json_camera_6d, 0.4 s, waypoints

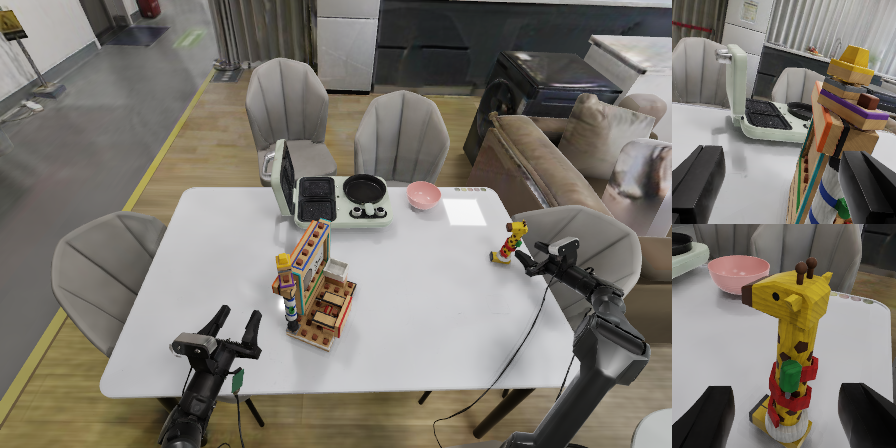R 576 78 978, -37 -44 82, 92 -31 25, 54. L -205 193 699, 26 -73 63, 94 5 -32, 60. Camera 875, 2 -69 -73
{"right": {"position": [0.576, 0.078, 0.978], "rotation": [-0.144, -0.844, -0.516, 0.917, -0.310, 0.251], "gripper": 0.054}, "left": {"position": [-0.205, 0.193, 0.699], "rotation": [-0.203, -0.680, -0.705, 0.945, 0.053, -0.323], "gripper": 0.060}}

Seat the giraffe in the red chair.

{"right": {"position": [0.579, 0.053, 0.972], "rotation": [-0.058, -0.809, -0.586, 0.936, -0.248, 0.249], "gripper": 0.055}, "left": {"position": [-0.205, 0.191, 0.698], "rotation": [-0.196, -0.670, -0.716, 0.948, 0.058, -0.314], "gripper": 0.060}}
